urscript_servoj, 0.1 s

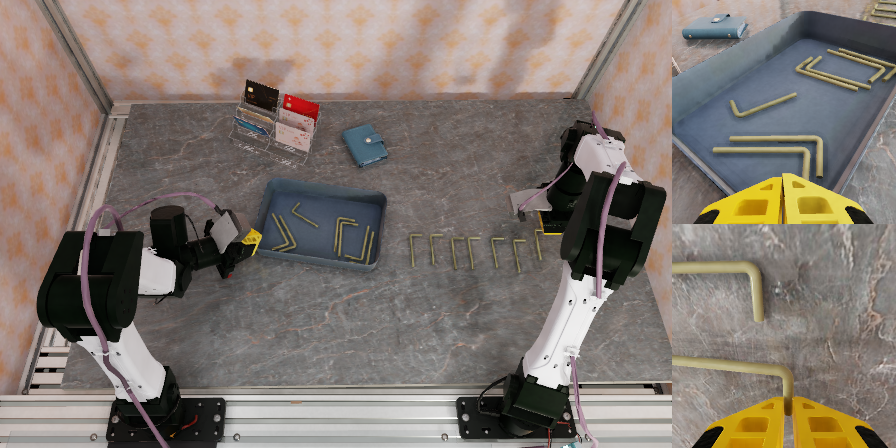R joints -18 126 98 -68 2 -107, 372 -434 30, -13 -1 -99, 99 -2 -12, 4. L joints 3 102 27 38 53 34, 336 169 55, 48 -80 -36, -87 -49 -6, 0. Camera -149 9 952, 50 0 -87, -1 -100 0
servoj([-0.3192, 2.1948, 1.7034, -1.1853, 0.0418, -1.8675]) # right
rq_move(244) # right
servoj([0.0473, 1.7847, 0.4775, 0.6711, 0.9278, 0.5963]) # left
rq_move(255) # left

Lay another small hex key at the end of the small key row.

servoj([-0.3314, 2.2312, 1.6708, -1.1604, 0.0556, -1.8872]) # right
rq_move(255) # right
servoj([0.0478, 1.7948, 0.4662, 0.6023, 0.8927, 0.5999]) # left
